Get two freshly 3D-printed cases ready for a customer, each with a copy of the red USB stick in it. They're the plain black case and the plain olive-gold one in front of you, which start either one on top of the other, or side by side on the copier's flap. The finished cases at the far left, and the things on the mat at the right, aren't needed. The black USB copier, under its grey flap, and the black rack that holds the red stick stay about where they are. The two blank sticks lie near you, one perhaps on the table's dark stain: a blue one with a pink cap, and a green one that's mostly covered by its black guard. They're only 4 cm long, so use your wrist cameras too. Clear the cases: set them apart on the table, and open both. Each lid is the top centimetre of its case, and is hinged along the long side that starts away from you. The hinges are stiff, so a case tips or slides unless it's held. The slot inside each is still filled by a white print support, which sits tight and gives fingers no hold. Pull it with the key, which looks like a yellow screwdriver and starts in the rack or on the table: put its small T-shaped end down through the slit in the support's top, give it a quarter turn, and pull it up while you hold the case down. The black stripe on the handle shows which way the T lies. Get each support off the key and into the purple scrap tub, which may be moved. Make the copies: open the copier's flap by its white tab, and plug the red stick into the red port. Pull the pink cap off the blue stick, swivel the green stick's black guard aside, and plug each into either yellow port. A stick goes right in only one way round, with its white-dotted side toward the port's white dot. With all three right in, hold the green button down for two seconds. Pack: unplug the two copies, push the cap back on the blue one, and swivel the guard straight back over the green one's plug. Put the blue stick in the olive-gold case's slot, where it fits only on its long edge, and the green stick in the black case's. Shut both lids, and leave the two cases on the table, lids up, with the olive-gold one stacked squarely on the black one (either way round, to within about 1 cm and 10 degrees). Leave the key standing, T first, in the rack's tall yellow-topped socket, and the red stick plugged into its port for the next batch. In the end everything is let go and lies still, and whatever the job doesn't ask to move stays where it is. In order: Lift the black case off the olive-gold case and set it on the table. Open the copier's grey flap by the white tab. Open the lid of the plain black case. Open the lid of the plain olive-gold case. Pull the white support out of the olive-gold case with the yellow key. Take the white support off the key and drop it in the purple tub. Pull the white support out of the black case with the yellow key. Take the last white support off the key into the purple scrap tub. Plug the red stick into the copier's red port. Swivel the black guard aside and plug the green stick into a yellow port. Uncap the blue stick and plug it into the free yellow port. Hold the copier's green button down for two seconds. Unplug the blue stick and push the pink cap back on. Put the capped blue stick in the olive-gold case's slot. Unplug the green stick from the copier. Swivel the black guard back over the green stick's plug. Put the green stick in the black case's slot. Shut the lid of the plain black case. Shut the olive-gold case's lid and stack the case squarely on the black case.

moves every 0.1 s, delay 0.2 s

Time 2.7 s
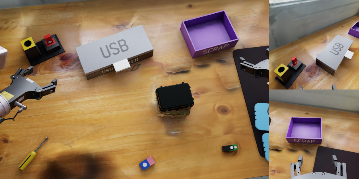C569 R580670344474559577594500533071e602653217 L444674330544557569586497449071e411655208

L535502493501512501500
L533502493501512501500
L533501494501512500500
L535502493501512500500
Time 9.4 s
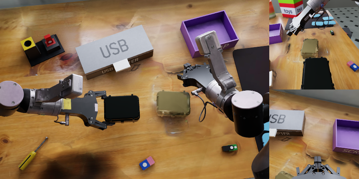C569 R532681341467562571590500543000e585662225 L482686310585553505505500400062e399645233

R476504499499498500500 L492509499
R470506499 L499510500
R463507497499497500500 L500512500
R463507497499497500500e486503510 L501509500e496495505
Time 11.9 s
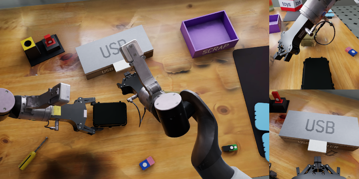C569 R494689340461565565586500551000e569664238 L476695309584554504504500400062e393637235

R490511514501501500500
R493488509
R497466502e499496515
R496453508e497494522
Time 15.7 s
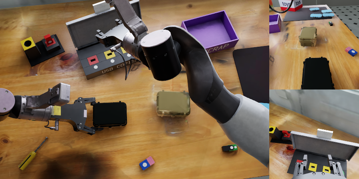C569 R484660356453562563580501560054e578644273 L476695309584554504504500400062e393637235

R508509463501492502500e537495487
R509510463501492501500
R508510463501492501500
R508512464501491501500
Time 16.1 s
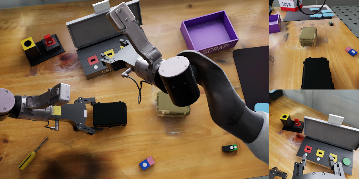C569 R487663341445559558573501568055e591644267 L476695309584554504504500400062e393637235

R509513464500491501500
R510515465500491501500
R509516465501491502500
R510518465501491502500
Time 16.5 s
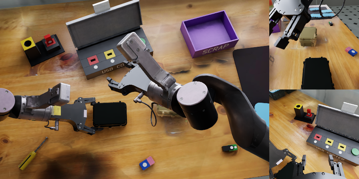C569 R490667328436557552564501577055e603641259 L476695309584554504504500400062e393637235

R510521466501490501500
R511523469501490501500
R510522472500491501500
R507515481499494501500
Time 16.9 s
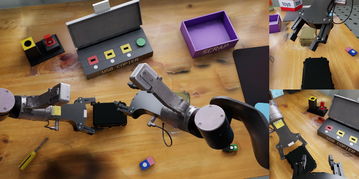C569 R494675315428553544553500585055e613636253 L476695309584554504504500400062e393637235

R505513486500495501500
R505514487500495501500
R506515487499495500500
R504511490500496500500
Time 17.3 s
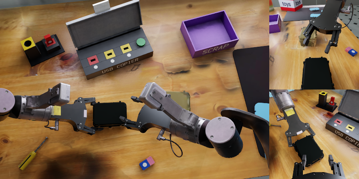C569 R496680308423552538545500589055e617633249 L476695309584554504504500400062e393637235

R503509492500497501500
R502508493
R502507494500498500500
R501506493500497501500
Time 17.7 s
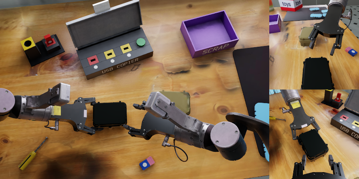C569 R498684306422551535541500591055e619631247 L476695309584554504504500400062e393637235

R502506494
R502506494500498500500
R500503495
R500502497
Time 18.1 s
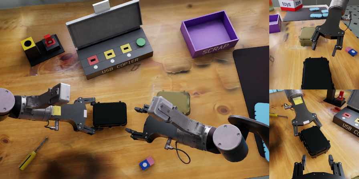C569 R499686304420550533538500592055e619631246 L476695309584554504504500400062e393637235

hold
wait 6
R493503502
R487506504
R484508506
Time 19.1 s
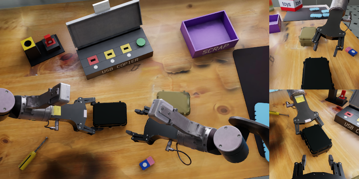C569 R498687303420550532538500593055e618632247 L476695309584554504504500400062e393637235

R484508507
R490505513
R496501520
R499498516
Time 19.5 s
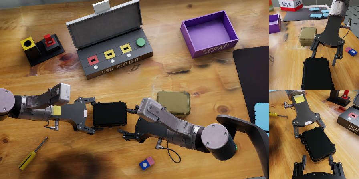C569 R492690306420550532537500593055e614636249 L476695309584554504504500400062e393637235

R500496508
R501493506
R500490507
R500485508
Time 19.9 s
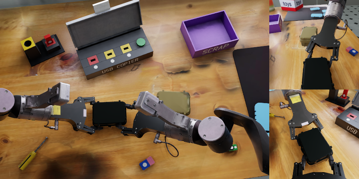C569 R492690308420551531537501593056e613637251 L476695310584555504505500400062e393637235

R500480510
R500476514
R501474517
R501475521
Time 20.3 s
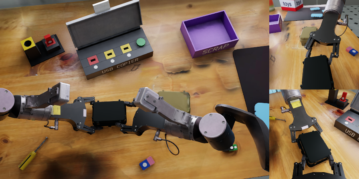C569 R491685309420551530536502593056e613635252 L476695310584555504505500400062e393637235

R501476525
R502481515 L501500498
R503486504e502501496 L501500498
R503499490e503503490 L501500498
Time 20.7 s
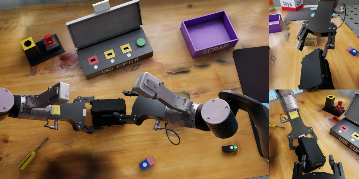C569 R491676315419550531537501593057e614634254 L476695310584555505505501400062e393637235

R501508484 L501500498
R501517490
R500521498
R500509511
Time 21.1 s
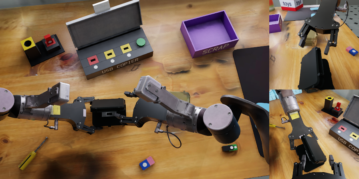C569 R492678311420550533537500593057e614635252 L476695310584555504505500400062e393637235

R499494521
R499485529
R499485528
R499489519
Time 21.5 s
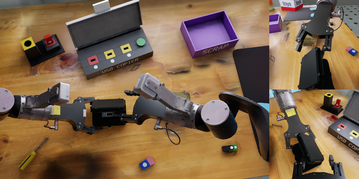C569 R492679317420551531537501593057e612636254 L476695310584555504505500400062e393637235

R499493517
R499495517
R500495518
R500496514
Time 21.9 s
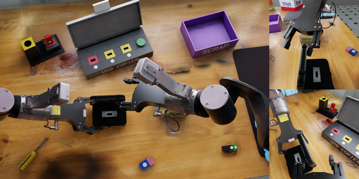C569 R491677323420551532537501593057e610636258 L476695310584555504505500400062e393637235

R500497512
R500498511
R500499511
R500499511
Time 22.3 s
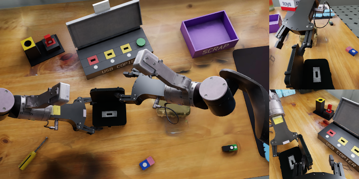C569 R491677327420551532537501593057e609636260 L476695310584555504505500400062e393637235

R500498511
R500498510
R501498509
R502498508
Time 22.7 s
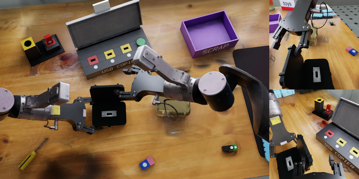C569 R491677329419551531536501593057e608636261 L475695310584555504505500400062e393637235

R502498508
R502498508
R502498507
R502498507
R502498507
R502498507
R512492499 L501500499500501500514
R523486492 L501500499500501500510
R532489492500499500514 L501500500501500499508
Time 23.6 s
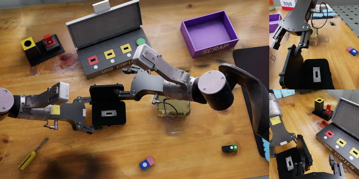C569 R492676329420550532537501593057e610634260 L475695309583555504505500400063e393637235

R535496494499496500514 L501498503
R537499499500497499510 L500498504
R537500500500497498500 L488490504
R537501498500496499500 L477482503e487483498
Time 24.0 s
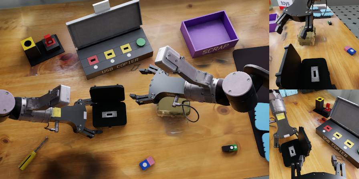C569 R505673325418550528533501594070e618628254 L476696308584555503504500400070e392636235

R537501499500496499500 L472479504e485479497
R537505499500495498500 L490479497501495500485
R537506498500495499500 L509479489501490499485
R536507498500496499500e507493489 L518480482501489499490
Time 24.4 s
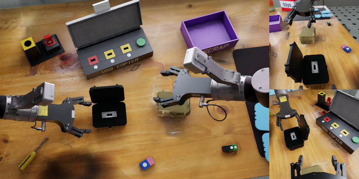C569 R519674323417551521525501597070e623621250 L468690308584554506508499400066e387631231

R535512496500495498500e505497491 L524486485501489499500
R533515495500493499500 L530490490501489499500
R532517495500493499500 L532491491501490498500
R527522495500494498500 L533493495501490498500
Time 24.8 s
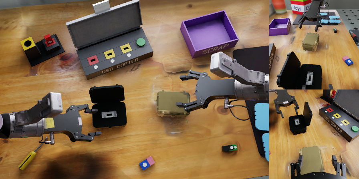C569 R533678321416552512515500599070e626619246 L478685302582554521525500403056e384626224

R522528492499493498500 L536497499501489498500
R517529491499492499500 L537497499501490497500
R509517496499496499500 L536498502501491497500
R502505501 L535500507501490498500
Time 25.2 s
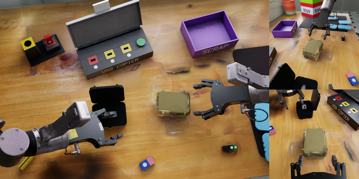C569 R543688317416554503503500600070e625620247 L491684300578552534539500408056e387632222

L533499508501491498500e526533498
L522497505500495498500e519523498
L514497510500497498500
L510498516
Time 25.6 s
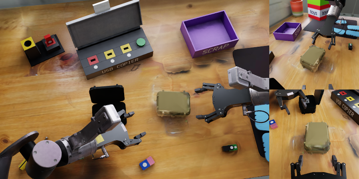C569 R543690317416555502503501600070e624621248 L504686301575551542549499413056e395642222

L510498516
L508498514
L506498512
L505498511
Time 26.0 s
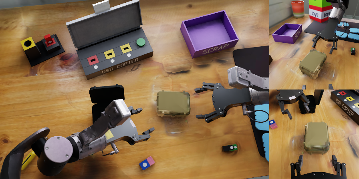C569 R543690317416555502503501600070e624621248 L508686305575551543550499413056e399647224

L505497510
L505497510
L504498509
L503498508501498500500
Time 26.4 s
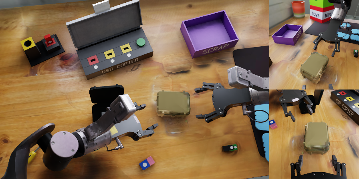C569 R543690317416555502503501600070e624621248 L510686308575551543550499413056e402649226

L501497506
L500497505
L500497505
L500497505
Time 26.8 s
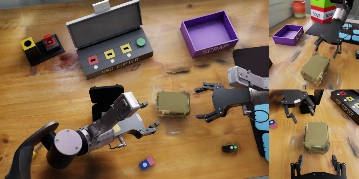C569 R543690317416555502503501600070e624621248 L511686309574551544551499414056e403650227

L499497505
L498497505
L498497505
L499498504
L499498503
L499498503
L499498503
L499498503
L499498503
L499498503
L499498502
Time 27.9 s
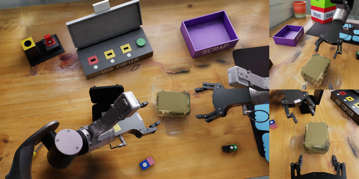C569 R543690317416555502503501600070e624621248 L511686309574551544551499414056e403650227

hold
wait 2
R491504500
R484507499500501500500
R485506498
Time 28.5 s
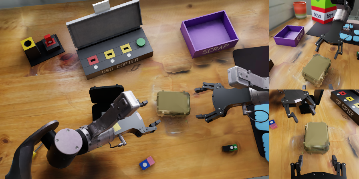C569 R542690318416555502503501600070e624622248 L511686310574550544551500414056e403650227

R488506497
R490507498
R492506498
R494505498
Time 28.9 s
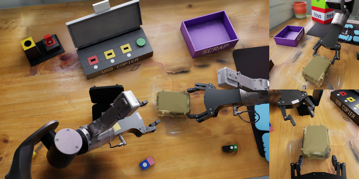C569 R537692318416555503504500600070e622624249 L511686310574550544552500414056e403650227

R494505499
R493506499
R494506499
R495505499
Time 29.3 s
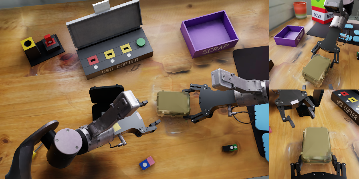C569 R534694318416555503504501600070e621626250 L511686310574550544552500414056e403650227

R496504499
R497502498500501500477
R499502499500501500477
R500502498500500500485
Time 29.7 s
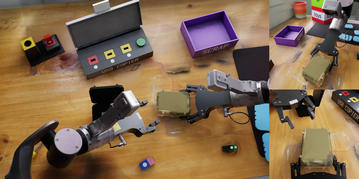C569 R533695318416554504505500600063e620627250 L511686310574550544552500414056e403650227

R500501498500500500486
R501501498500500500486
R501502498500500500486
R500502498
R500501498
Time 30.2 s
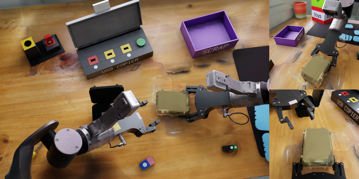C569 R532695318416554504505500600062e621627250 L511686310574550544552500414056e404650228

R500502498
R501502499
R501502499
R501502499
R501501499
R501501499
R500501499
R500501499
R500501498
R501501498
R501502499
R500502499
hold
R501501499
R501501499
R500501499
hold
R500501499
R500501499
R501501499 L500502503496500506500
R501501499 L500503506492501513500
R500501499 L511503511496501508500
L520508512
L513510515
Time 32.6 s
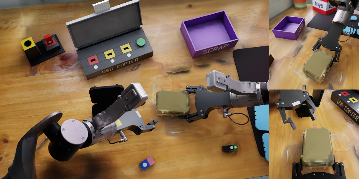C569 R532695318416554504505500600062e621627250 L512687312568561541551500414056e406651233

L505503520
L501499514
R500501497 L500498507
R499501496 L499495505
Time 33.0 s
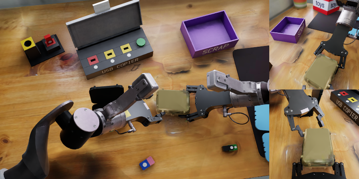C569 R533695319416554505506499600062e621627250 L515690317568562539551499414056e411653238

R499501496 L500492505
R499501496 L500485507
R499501496 L500480509
R499501496 L500476513
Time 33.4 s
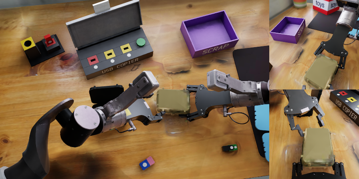C569 R533695319416554505506500600062e621626250 L515688317568563539551498414056e411653240

R499501497 L500475515
R499501497 L499476519
R499501497 L499477521
R499501497 L499482512
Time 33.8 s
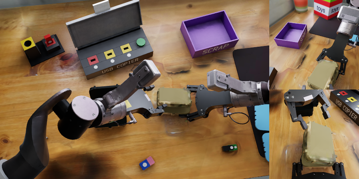C569 R533695319416554505506500600062e621626250 L515680321568562539550498414056e412652243

R499501497 L498488500
R499501498 L499500488
L500509482
L500518489
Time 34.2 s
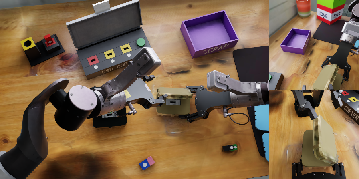C569 R533695318416554504505500600062e621626250 L515674322568561541551500414056e412651245

L500522497
L499511510
L501497519
L502487525
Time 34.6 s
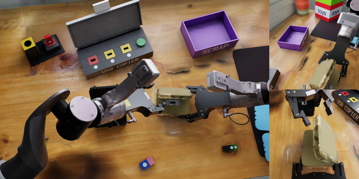C569 R533695318416554504505500600062e621626250 L514681321568562540551500414056e412652243

L501488524
L500491519
L501494515
L501496514
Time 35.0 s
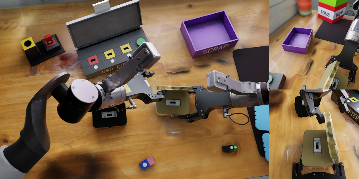C569 R533695318416554504505500600062e621627250 L515677329568562540551500414056e414650249

L501497513e500493512
L501497511e499493511
L500498509
L500500508
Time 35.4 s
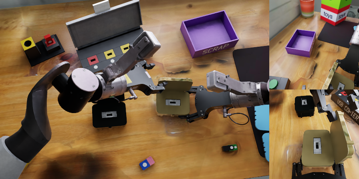C569 R533695318416554504505500600062e621627250 L516676334568562540551499414056e415649253

L501501507
L501502507
L501502506
L501501504
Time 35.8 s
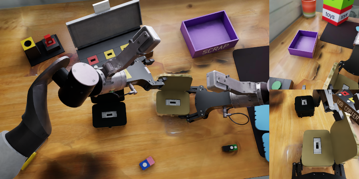C569 R533695318416554504505500600062e621627250 L515676336568561540551499414056e415648255

L500501503
L500501502
L500501502
L500501502
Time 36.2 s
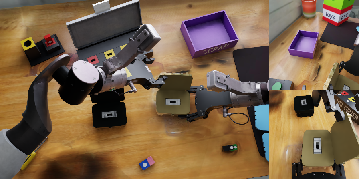C569 R533695318416554504505500600062e621627250 L516676337568561540551499414056e414647254

L500501502
L500501502
L500501502
L491493493
L482486484
L475486481500499500481
L471489483500498500481
L469490484501497499488
L481495490
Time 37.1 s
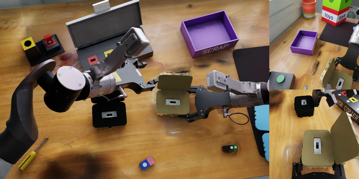C569 R533695318416554504505500600062e621627250 L506670331568561541552500415039e408646249

L480497488500498500500
L474494485500498499500
L468494483501497499500
L480498488
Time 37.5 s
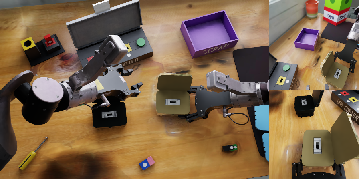C569 R533695318416554504505500600062e621627250 L497667326567560544555500417037e400643240

L480500488500498500500
L474499484501498499500
L468500482501497500500
L480502487
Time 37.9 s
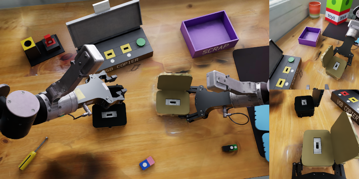C569 R533695318416554504505500600062e621627250 L487665320567558547558500418037e392638230

L480504487500498500500
L474503483500497499500
L468507480500496500500
L480506486e485466484
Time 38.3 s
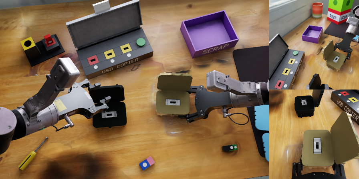C569 R533695318416554504505500600062e621627250 L477665315566556550561500421037e385628220

L480509485499499501500e486458490
L474508482500498500500
L469512478500497500500
L482514481
